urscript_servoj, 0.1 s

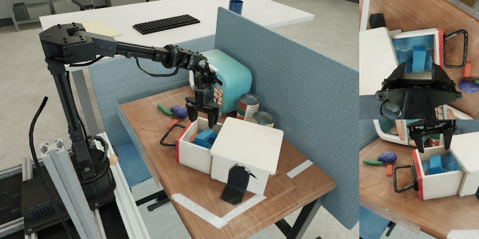R joints 2 2 20 -4 62 -28, 300 -12 124, 4 -12 -99, -50 86 -12, 45. Camera 24 -455 543, 33 70 -63, 90 -43 0
servoj([0.0271, 0.0372, 0.3459, -0.0750, 1.0873, -0.4886])
rq_move(0)

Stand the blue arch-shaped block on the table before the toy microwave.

servoj([0.0263, 0.0365, 0.3506, -0.0787, 1.0807, -0.4884])
